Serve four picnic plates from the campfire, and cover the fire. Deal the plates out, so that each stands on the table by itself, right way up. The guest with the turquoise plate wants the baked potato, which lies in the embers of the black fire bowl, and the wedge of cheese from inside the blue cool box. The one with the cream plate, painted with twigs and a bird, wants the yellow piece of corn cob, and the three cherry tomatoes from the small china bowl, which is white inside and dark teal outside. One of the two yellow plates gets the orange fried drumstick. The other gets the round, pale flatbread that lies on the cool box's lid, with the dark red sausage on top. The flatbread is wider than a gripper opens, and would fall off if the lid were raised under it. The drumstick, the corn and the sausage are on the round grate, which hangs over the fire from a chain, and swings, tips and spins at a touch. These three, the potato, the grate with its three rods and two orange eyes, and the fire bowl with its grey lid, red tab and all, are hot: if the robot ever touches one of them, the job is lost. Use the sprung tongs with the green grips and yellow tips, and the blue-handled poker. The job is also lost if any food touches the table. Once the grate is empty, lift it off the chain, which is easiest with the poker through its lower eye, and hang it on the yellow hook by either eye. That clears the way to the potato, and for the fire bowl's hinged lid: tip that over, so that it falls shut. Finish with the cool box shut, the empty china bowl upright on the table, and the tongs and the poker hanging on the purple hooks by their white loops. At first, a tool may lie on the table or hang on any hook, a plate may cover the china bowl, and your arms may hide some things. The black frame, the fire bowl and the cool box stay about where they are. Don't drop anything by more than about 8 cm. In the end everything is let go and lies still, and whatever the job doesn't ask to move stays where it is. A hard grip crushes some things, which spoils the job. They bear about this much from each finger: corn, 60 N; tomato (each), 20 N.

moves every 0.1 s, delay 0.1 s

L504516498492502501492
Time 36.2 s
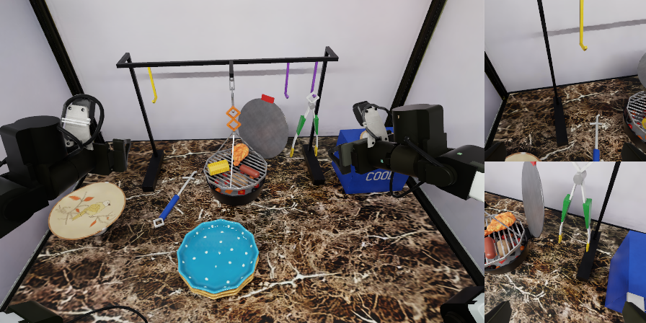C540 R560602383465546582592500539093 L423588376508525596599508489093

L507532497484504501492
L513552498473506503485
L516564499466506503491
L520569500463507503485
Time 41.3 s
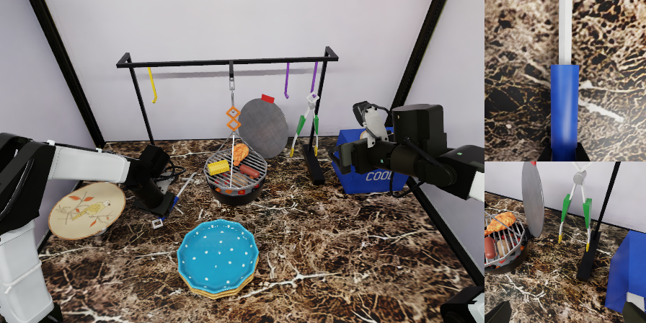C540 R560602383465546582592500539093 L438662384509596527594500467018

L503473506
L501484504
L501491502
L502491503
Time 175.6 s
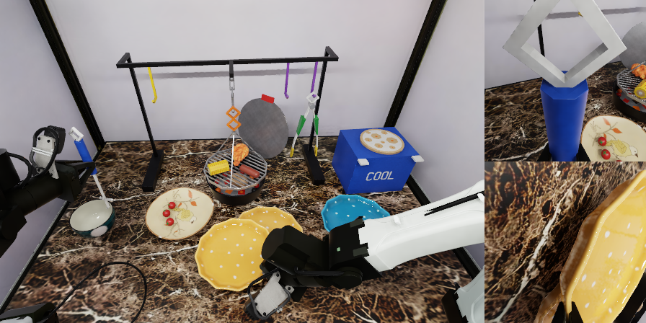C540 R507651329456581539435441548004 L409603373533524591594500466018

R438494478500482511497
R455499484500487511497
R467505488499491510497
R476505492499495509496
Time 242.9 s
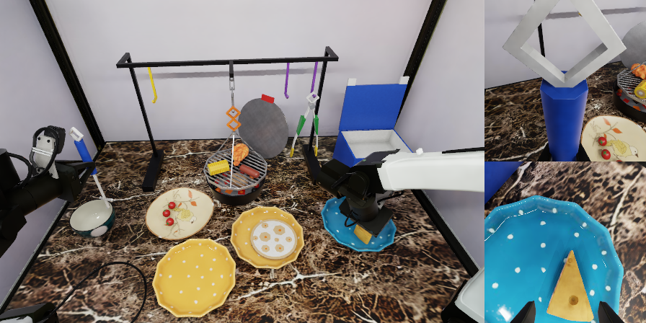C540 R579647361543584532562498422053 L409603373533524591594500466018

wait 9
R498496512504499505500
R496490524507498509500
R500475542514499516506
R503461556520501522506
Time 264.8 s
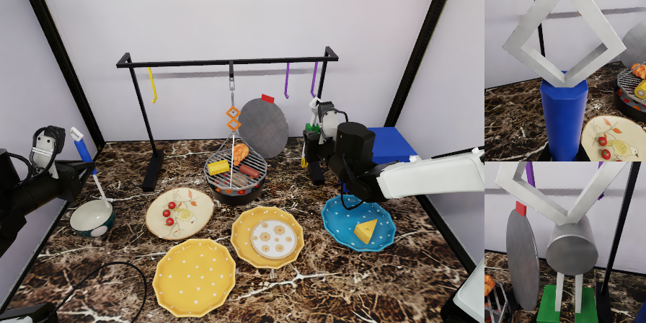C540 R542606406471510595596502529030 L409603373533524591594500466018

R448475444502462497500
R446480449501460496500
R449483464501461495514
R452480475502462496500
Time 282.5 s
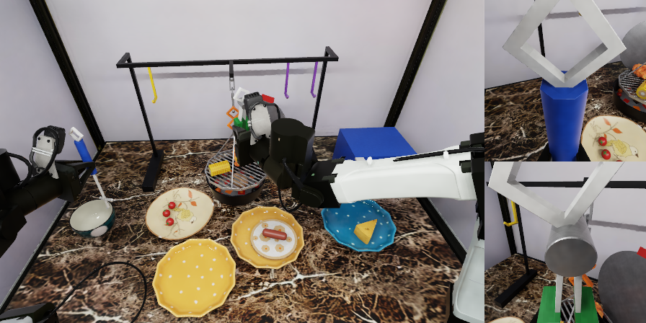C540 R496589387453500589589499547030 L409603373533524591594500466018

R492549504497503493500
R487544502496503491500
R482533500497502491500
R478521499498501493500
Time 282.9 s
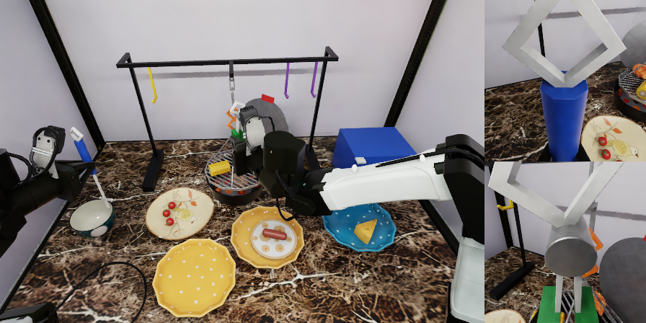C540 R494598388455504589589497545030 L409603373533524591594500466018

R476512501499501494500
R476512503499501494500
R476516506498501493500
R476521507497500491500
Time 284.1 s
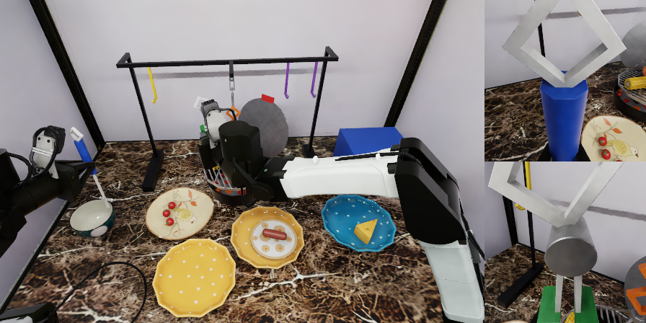C540 R475597394455509589589492546030 L409603373533524591594500466018

R494514505498502495500
R499509499499502495500
R500502492499502495500
R497492486499501496500
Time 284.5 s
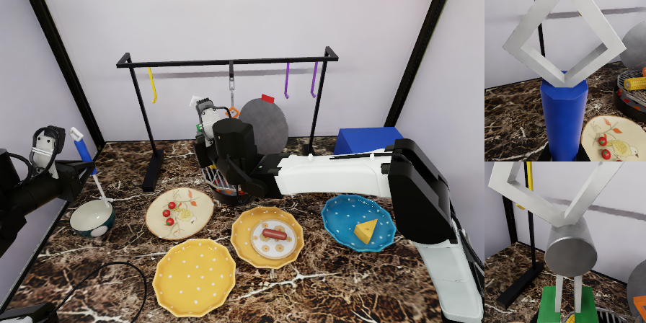C540 R473597395455511589589491545030 L409603373533524591594500466018

R496473479500496500500
R496454474502491505500
R519456479502486509500
R539461485503482511500
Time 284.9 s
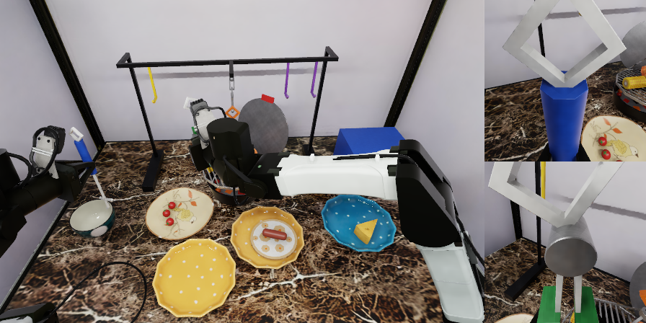C540 R471593390452512587587490549030 L409603373533524591594500466018

R558482492501481509500
R565497500500481507500
R564507503499482506500
R559512499499481505500
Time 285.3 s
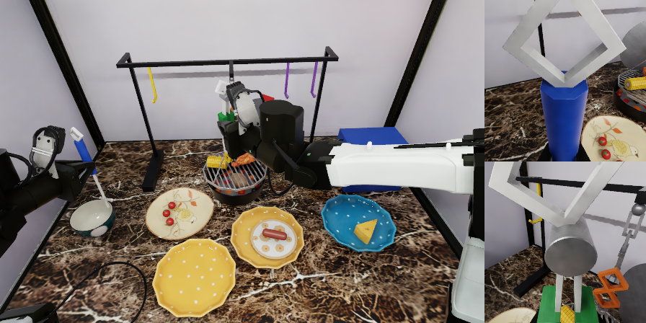C540 R490585388440509580580496560030 L409603373533524591594500466018

R548512498499486503500
R541510500499491503500
R522507498500494502500
R508508495500495502500
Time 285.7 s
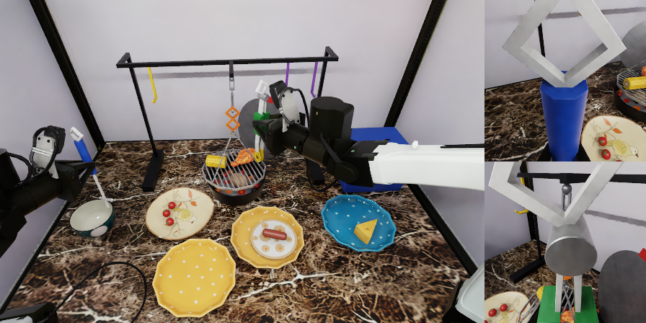C540 R508587391434509574575499567030 L409603373533524591594500466018

R500508495499496501500
R499509495
R500509496
R501509497
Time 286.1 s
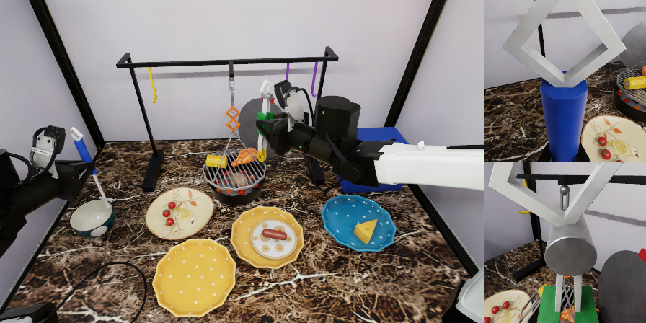C540 R509587391432509572573499569030 L409603373533524591594500466018

R501508498
R501504499
hold
R501497500
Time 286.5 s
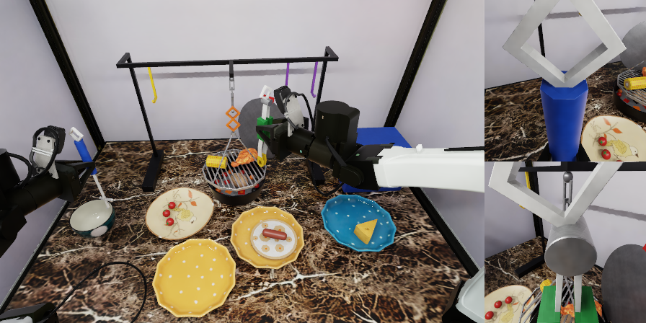C540 R509590390431510571572500570030 L409603373533524591594500466018

R501498500
hold
hold
hold
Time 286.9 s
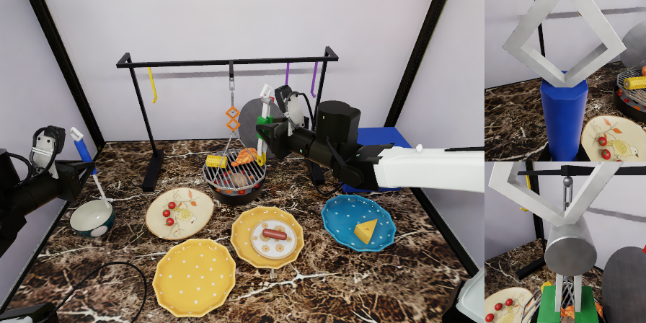C540 R509589390431509571572500570030 L409603373533524591594500466018

hold
R502494508499503501500
R503488516499506501500
R505484529497511502500
R506479542496515503500
R507484546496516503500
R507507550493517502500
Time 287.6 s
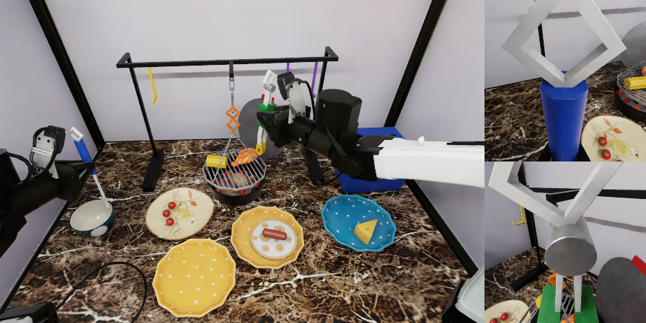C540 R510581395435505576576504565030 L409603373533524591594500466018

R507527549491518500500
R505530543491515500500
R502531535493513500500
R501526527495511500500
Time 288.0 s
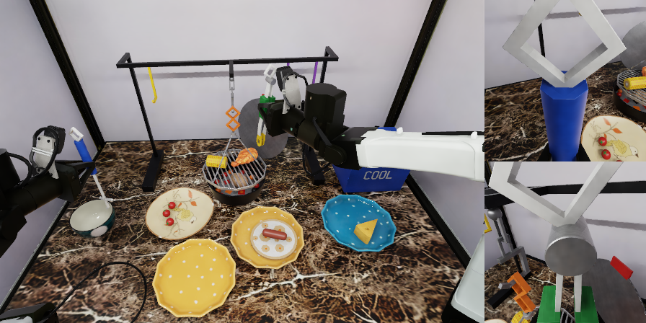C540 R511586407446508584584508553030 L409603373533524591594500466018

R497522518497508501500
R493520513499506501500
R494511510501504502500
R496506508501503501500
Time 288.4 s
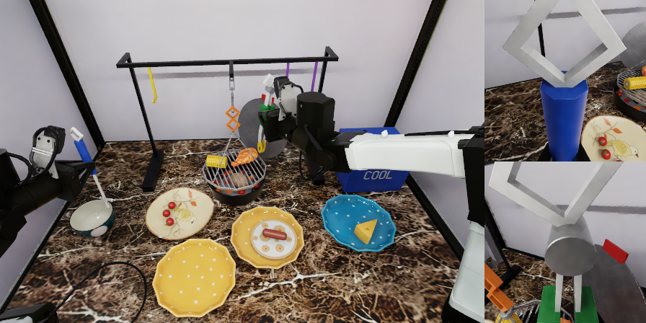C540 R512594411452512587588510547030 L409603373533524591594500466018

R495513506
R493522504
R493531502
R492540500
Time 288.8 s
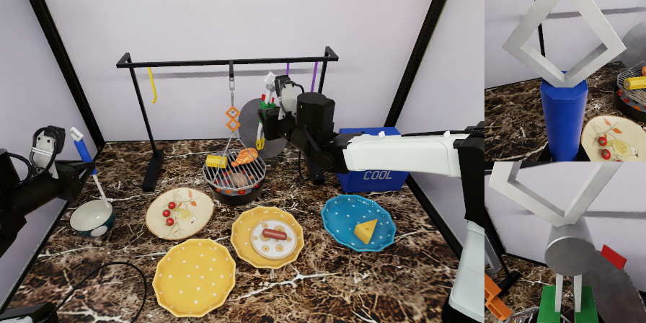C540 R512593412453508588588511546030 L409603373533524591594500466018

R492536492499501498500
R493525485501501499500
R492515480503501499500
R491506478504502499500
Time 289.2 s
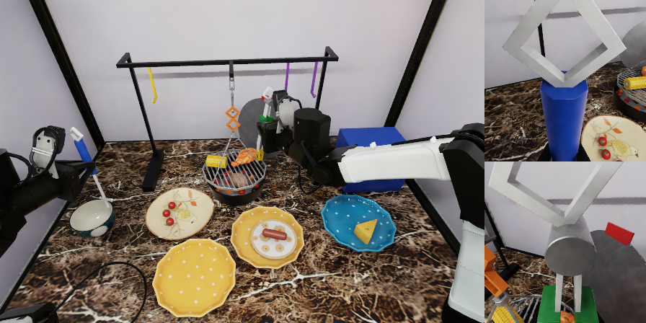C540 R511602409453510588588510546030 L409603373533524591594500466018

R490498478505502500500
R489493478506502500500
R489491479506502499500
R488491480506503498500
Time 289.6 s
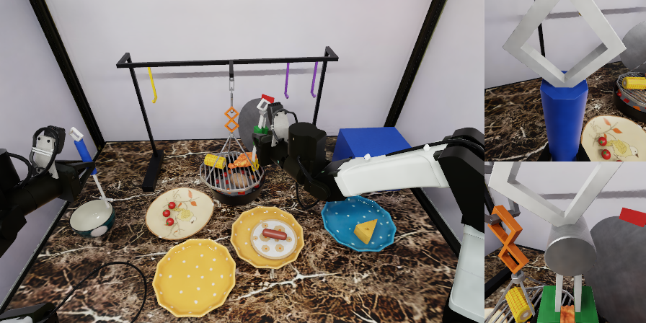C540 R507605402452509587588510547030 L409603373533524591594500466018

R486492482506503497500
R484494483506503496500
R483496485505502496500
R481498487504503495500
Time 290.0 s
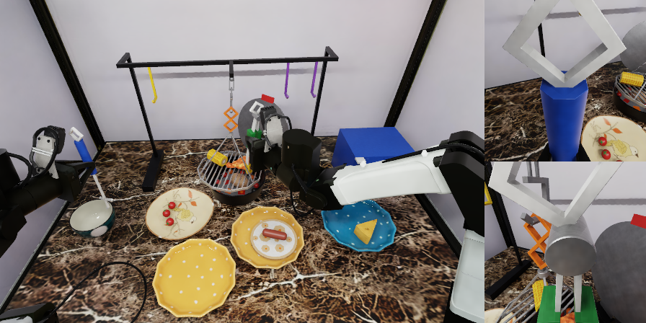C540 R503602396452505588588507547030 L409603373533524591594500466018

R479500491504502495500
R475501493503503494500
R472501498503502494500
R469501500503502494500
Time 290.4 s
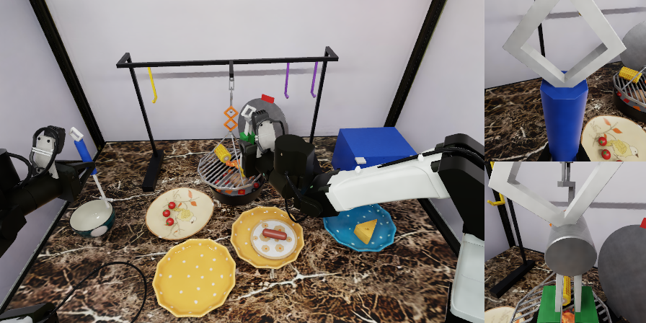C540 R498602391453503588588504547030 L409603373533524591594500466018

R469503502502502493500
R469506503501502492500
R469508505500502491500
R469510507499502490500
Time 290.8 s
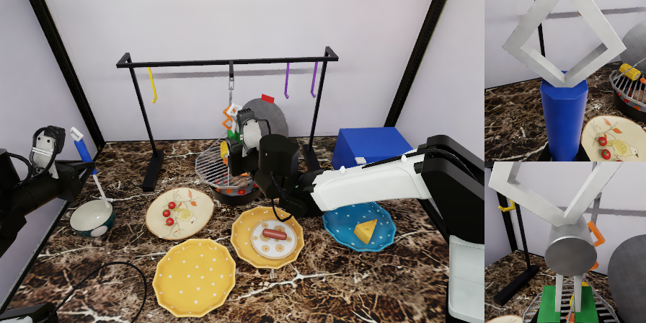C540 R490599391453501588588502547030 L409603373533524591594500466018

R470511509499502490500
R470512510498501489500
R473513510498501490500
R476514510497501490500
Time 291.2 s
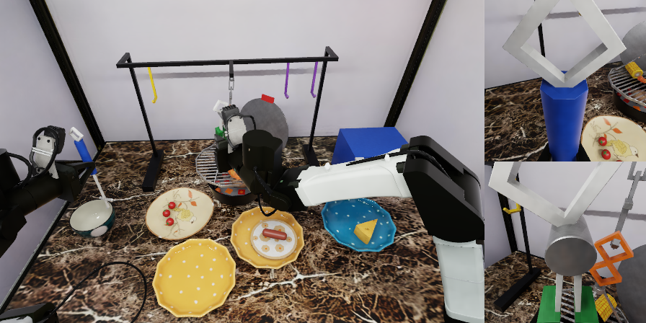C540 R483598394454502589589499546030 L409603373533524591594500466018

R479515509497501490500
R480515508497501490500
R484515506498501491500
R488515503498501492500
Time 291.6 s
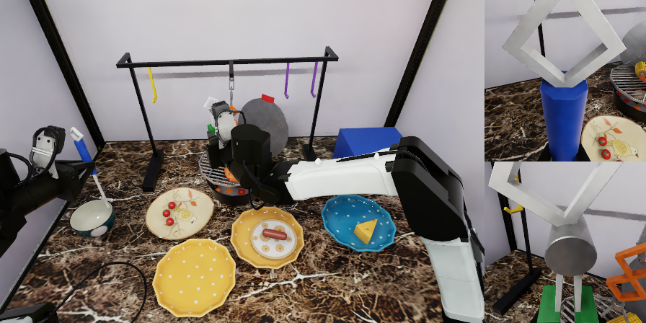C540 R479598396454504589589497546030 L409603373533524591594500466018

R491516501498501492500
R491514501499501493500
R493508497499500494500
R494502493500500495500
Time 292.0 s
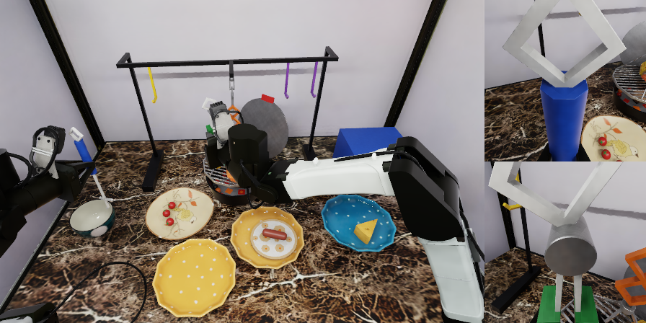C540 R478599397455505589589496545030 L409603373533524591594500466018

R496494487500500496500
R498486482500500497500
R502472477
R506458473
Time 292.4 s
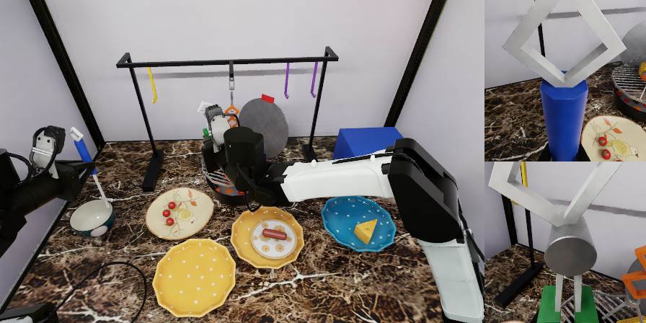C540 R476600394454507589588494546030 L409603373533524591594500466018

R521452481500497500500
R534452491500493502500
R538465499499492501500
R541486506498490499500
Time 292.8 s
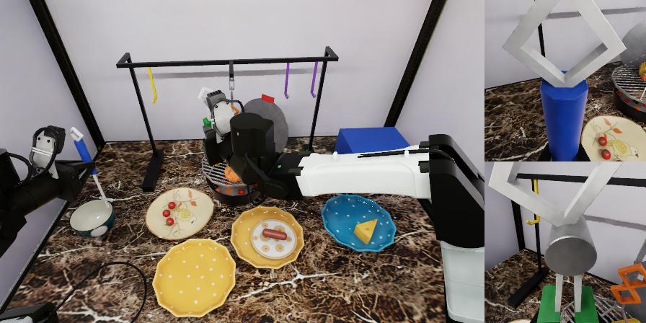C540 R480586388450505587587495550030 L409603373533524591594500466018

R541504510497488498500
R536516507496486497500
R531518504496486498500
R525511501497486501500
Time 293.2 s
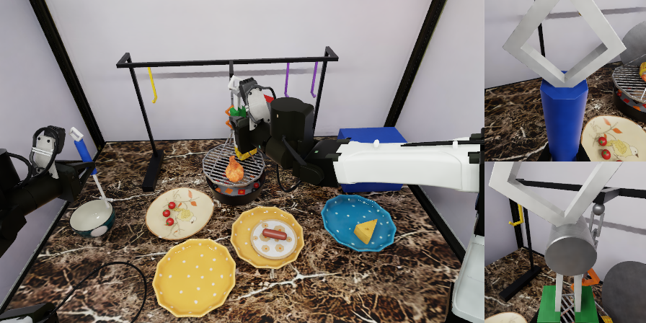C540 R495585393445508583583495555030 L409603373533524591594500466018

R519507498498487503500
R515504497499488504500
R511501497500490504500
R508498496501492504500
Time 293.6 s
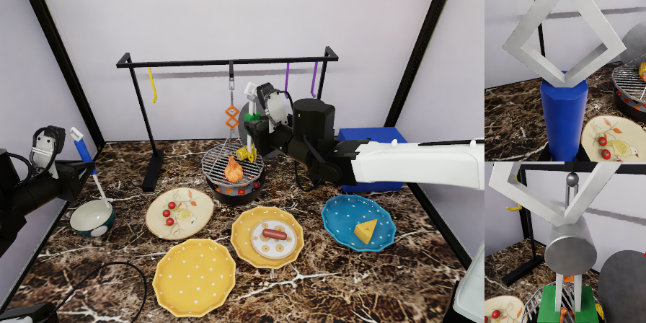C540 R502590394438511578578497563030 L409603373533524591594500466018

R507496497501494504500
R507496497501495504500
R508497497501496503500
R510499499501496503500
